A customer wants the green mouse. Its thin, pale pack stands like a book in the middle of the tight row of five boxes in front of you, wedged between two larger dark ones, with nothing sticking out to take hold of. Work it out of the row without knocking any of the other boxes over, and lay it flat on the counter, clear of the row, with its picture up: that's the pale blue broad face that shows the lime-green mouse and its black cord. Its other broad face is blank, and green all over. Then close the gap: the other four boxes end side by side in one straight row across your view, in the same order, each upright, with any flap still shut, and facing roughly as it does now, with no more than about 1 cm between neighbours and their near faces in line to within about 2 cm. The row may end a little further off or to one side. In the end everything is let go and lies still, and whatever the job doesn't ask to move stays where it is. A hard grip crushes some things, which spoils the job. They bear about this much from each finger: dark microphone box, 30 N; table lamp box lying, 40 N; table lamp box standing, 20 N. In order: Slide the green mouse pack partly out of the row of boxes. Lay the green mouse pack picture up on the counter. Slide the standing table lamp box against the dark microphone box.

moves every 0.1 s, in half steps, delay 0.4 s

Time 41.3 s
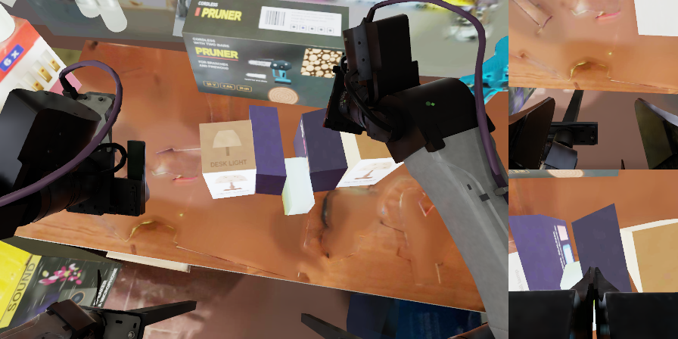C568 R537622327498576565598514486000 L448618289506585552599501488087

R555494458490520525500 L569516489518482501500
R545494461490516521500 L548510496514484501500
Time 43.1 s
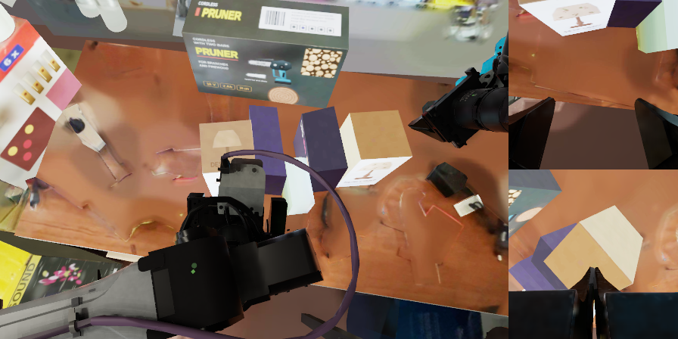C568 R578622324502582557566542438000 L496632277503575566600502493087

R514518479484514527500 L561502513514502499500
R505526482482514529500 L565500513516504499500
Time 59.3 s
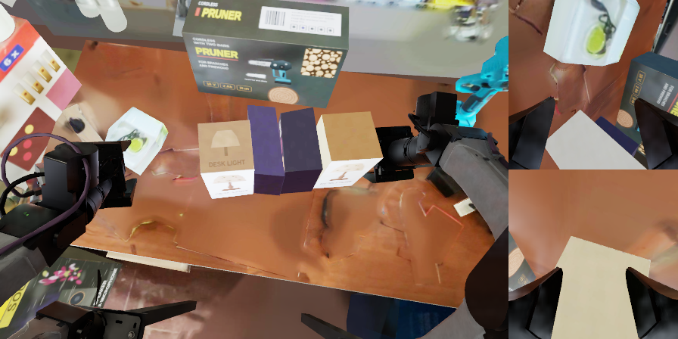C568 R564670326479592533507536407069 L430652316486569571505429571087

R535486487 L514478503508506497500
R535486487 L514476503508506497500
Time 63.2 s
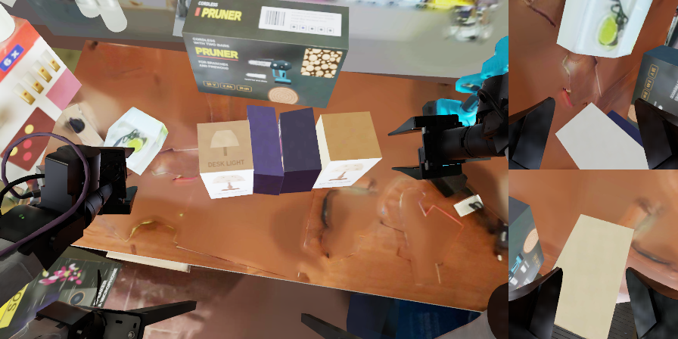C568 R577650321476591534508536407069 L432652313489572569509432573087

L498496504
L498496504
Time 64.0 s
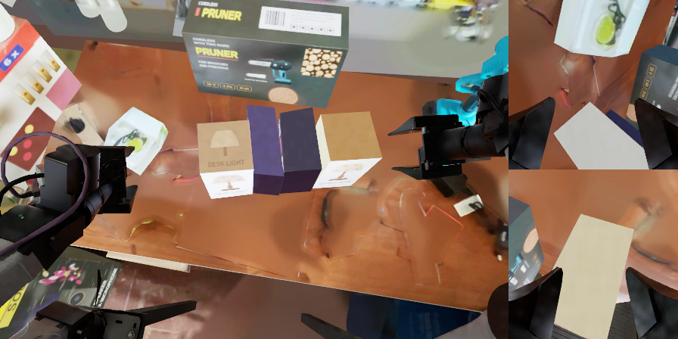C568 R577650321476591534508536407069 L432652313489571569509432572087

L496498502
L496498502
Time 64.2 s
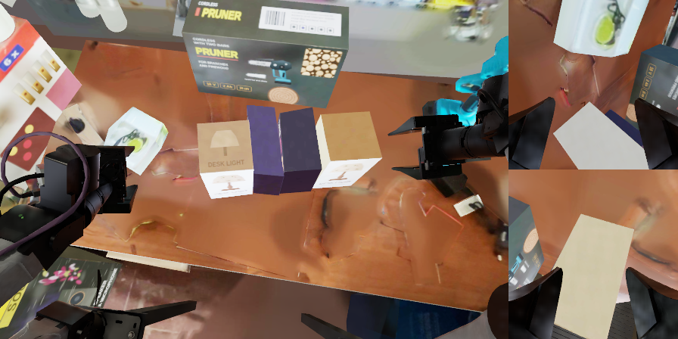C568 R577650321476591534508536407069 L432652313489571569509431572087

L496498502
L496498502
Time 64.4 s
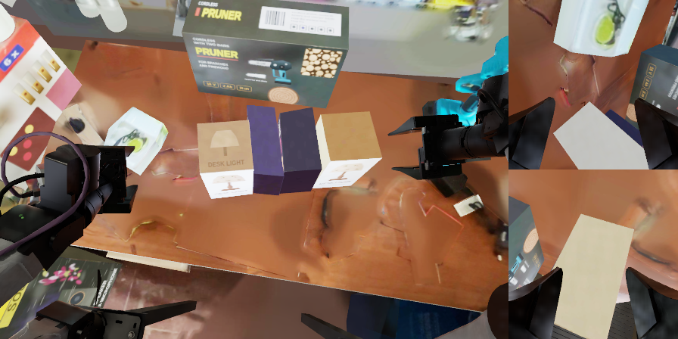C568 R577650321476591534508536407069 L432652313489571569509431572087

done
